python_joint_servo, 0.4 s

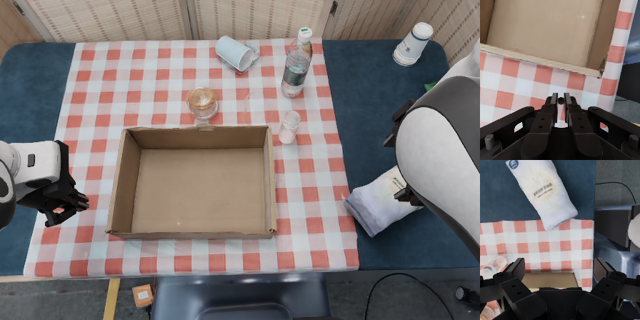R joints -1 -41 -1 -154 -1 112 46, 326 -264 305, -1 0 -100, -100 5 1, 85. L joints 13 -20 4 -164 -16 140 62, 334 320 149, 2 -20 -98, -98 -21 2, 8. Camera 147 -2 765, 40 -2 -92, -3 -100 1
right.servo_j([-0.020, -0.722, -0.017, -2.684, -0.011, 1.957, 0.802])
right.gripper.move(0.085)
left.servo_j([0.223, -0.347, 0.071, -2.854, -0.273, 2.451, 1.083])
left.gripper.move(0.008)

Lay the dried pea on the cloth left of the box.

left.servo_j([0.132, -0.108, 0.112, -2.834, -0.396, 2.638, 1.397])
left.gripper.move(0.000)
